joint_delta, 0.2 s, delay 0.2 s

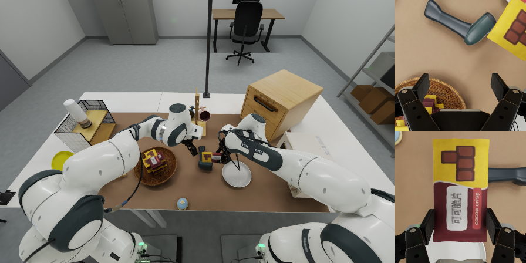R joints 7 -16 18 -138 34 128 -84, 404 -96 173, 0 41 -91, 100 2 1, 66. L joints -30 -7 -7 -123 -6 123 26, 439 67 193, 6 -11 -99, -85 -52 1, 87. Camera -81 17 964, 65 1 -76, 1 -100 -1

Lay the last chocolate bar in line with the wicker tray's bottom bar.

R523590547566485546564460 L475474518477438498760501
